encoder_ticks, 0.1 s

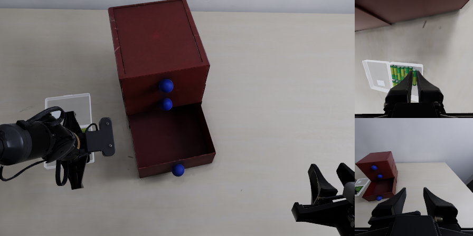R joints 4 14 -19 1 35 1, 175 -286 244, 91 8 -41, 8 -100 -2, 41. L joints -31 102 -40 15 23 34, 268 171 26, 24 0 -97, -95 -21 -23, 9. Camera 14 -19 722, 46 -3 -89, 3 -100 5
2097,2203,1835,2058,2449,2055,41,1698,3208,1590,2215,2310,2440,9

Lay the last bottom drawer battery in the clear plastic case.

2097,2203,1835,2058,2449,2055,16,1698,3205,1591,2216,2311,2444,22
